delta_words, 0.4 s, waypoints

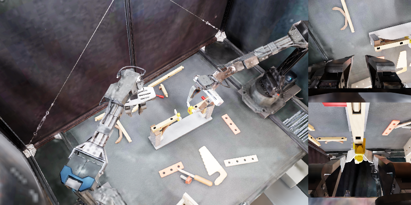R 164 1023 601, -65 64 -41, 53 0 -85, 48. L -70 937 518, 0 100 -1, 96 1 28, 23. Camera 1215, 0 86 52, 100 0 0

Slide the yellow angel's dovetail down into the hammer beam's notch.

R down 2 away 3 tipaway 0 close 43 L open 1
